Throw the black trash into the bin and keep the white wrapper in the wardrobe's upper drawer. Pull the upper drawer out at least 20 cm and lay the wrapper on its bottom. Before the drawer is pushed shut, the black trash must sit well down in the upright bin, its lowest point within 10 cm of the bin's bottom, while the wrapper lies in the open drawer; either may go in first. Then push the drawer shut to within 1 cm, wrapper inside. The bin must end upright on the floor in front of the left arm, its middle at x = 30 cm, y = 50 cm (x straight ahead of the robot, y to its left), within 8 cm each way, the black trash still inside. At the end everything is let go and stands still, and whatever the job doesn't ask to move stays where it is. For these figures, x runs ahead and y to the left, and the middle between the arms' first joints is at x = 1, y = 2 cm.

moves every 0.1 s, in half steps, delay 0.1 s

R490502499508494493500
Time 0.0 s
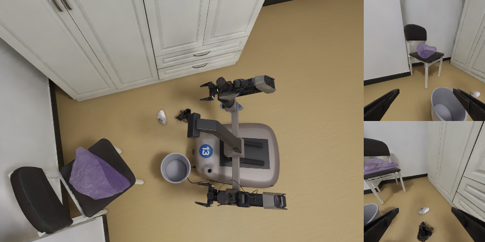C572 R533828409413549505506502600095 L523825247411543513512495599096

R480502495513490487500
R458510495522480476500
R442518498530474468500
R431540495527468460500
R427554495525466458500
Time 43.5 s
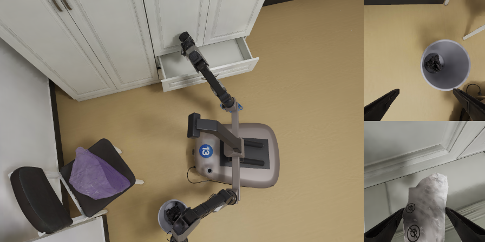C572 R515839492498597526600503496071 L502873183499600507480493598095

hold
hold
R500518500
R500540500
R502574500
R500596498
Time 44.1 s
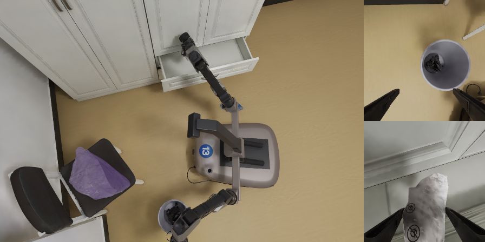C572 R514845494497596527600504497071 L502873183499600507480493598095

R502610496
R504612494
R504612494
R504612494
R503596492
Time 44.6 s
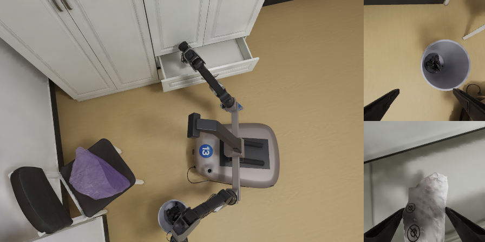C572 R514868495496596527600505497071 L502873183499600507480493598095

R505582492
R506564494
R502552496
R504546494
R504544494
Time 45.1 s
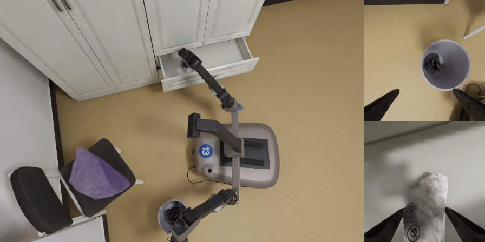C572 R514882494497596526600504497071 L502873183499600507480493598095

R504530494498500498518
R504516496498500498518
R502506498500500498511
hold
hold
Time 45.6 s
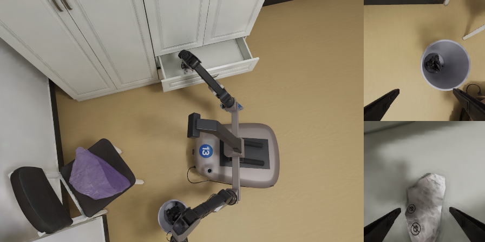C572 R515886494498597525600503496088 L502873183499600507480493598095

hold
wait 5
R500480498
R500460498
R498426498
R498402502
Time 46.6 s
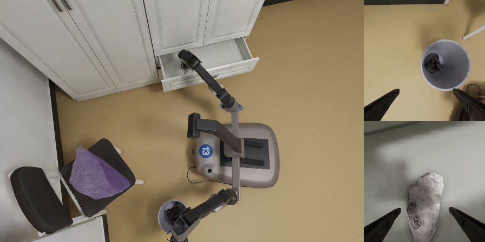C572 R516881492500597524600501496088 L502873183499600507480493598095

R494386506
R494384506504500504500
R496384504504500504500
R496386500504500504500
R499402484508500505493
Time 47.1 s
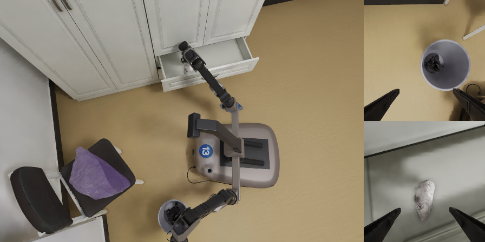C572 R516857491500597524600501496088 L502873183499600507480493598095

R502416468510500505493
R510442435510498505474
R513460417512498505477
R515476397513498507465
R511482387514496507476
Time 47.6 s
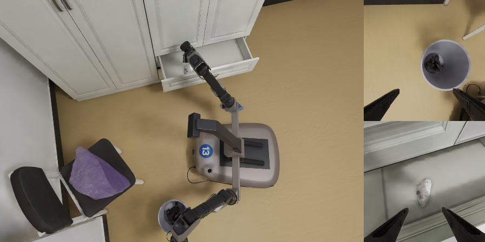C572 R518846478496594533600506495050 L502873183499600507480493598095

R510486383514494507465
R508488383515492509476
R505504401515492509472
R503520418513490509483
R500548444509490507500
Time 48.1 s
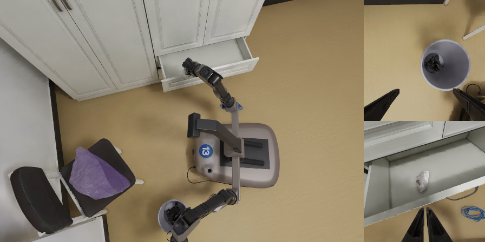C572 R521846455491588546599512497000 L502873183499600507480493598095

R502570464508492505500
R501578486506496502500
R504578498504496498500
R499556518504498498500
R502536528504500496500
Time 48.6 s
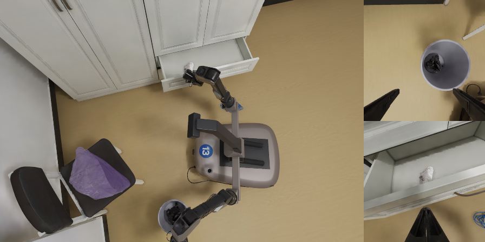C572 R519860454484584553598517503000 L502873183499600507480493598095

R497518540506502498500
R495508544506502500500
R490504559508502501500
R485500571510502503500
R475494600518504505500
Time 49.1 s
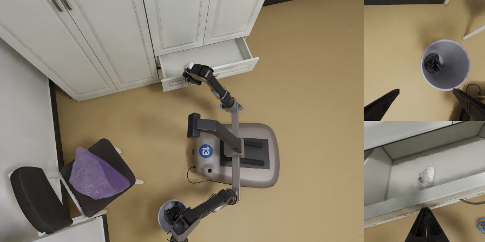C572 R518864462484583554599516504000 L502873183499600507480493598095

R468490618522504507500
R466490623525504508500
R466490623523502509500
R468490618522502507500
R468490616520502507500
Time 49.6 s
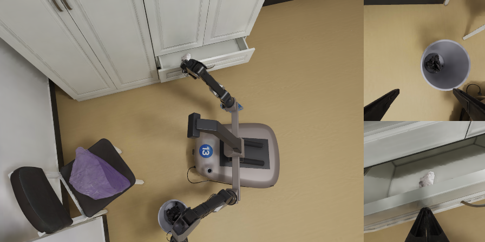C572 R512864486483574565598518505000 L502873183499600507480493598095

R468490616520500507500
R468490616523500509500
R473490600518500507500
R477490582514500505500
R484492559508500503500
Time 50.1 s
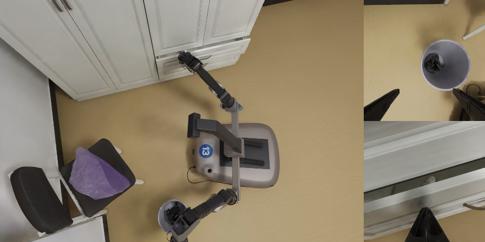C572 R505863508480564574597521508000 L502873183499600507480493598095

R489494545
R493494541
R493492539
R494492528
R497492518
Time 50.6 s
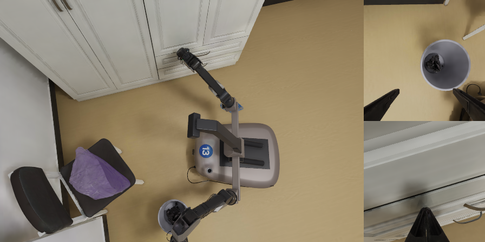C572 R503863514480564574597522508000 L502873183499600507480493598095

R497492514
R497492514
R500492502
R503490492
R503492492
R502494494
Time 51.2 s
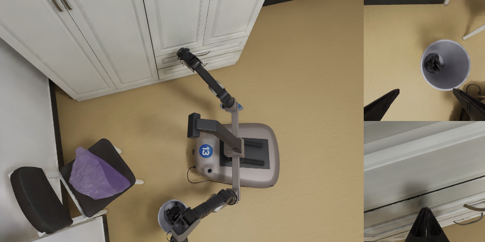C572 R504862514479562575597522508000 L502873183499600507480493598095

hold
hold
hold
R505498482
R510496465
R516480439500498500540
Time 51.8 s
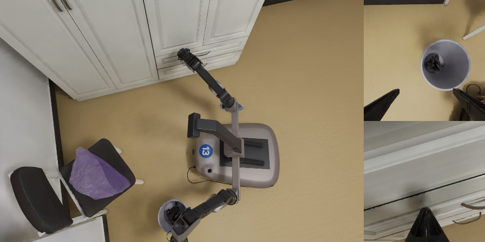C572 R505862511480562576597522508000 L502873183499600507480493598095

R519464425500498500540
R517452423502500502540
R511448429502498504540
R506458443502498502540
R503466460502498502537
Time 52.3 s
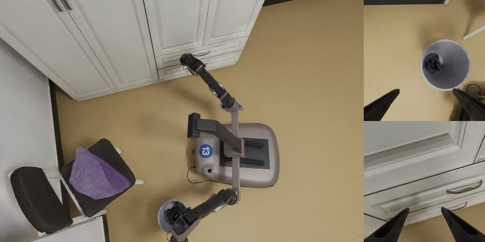C572 R510854495480562576597521508074 L502873183499600507480493598095

R499480478500498502521
R501494490498500500508
hold
hold
hold
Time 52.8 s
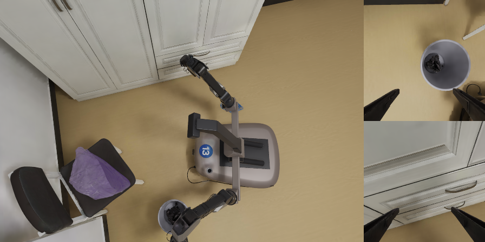C572 R510852492479561576597522509094 L502873183499600507480493598095

hold
hold
hold
hold
hold
